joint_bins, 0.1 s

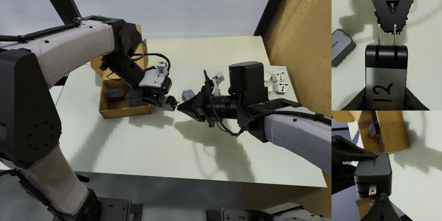R joints 18 83 39 -1 -48 57, 284 -7 126, 23 85 -48, -18 -45 -88, 0. L joints -12 110 84 -69 38 96, 311 60 115, -19 -59 -79, -95 30 1, 29. Camera 38 -1 567, 47 8 -88, 7 -100 -5

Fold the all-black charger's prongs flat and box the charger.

128 128 127 131 125 129 0 128 128 128 128 128 128 47
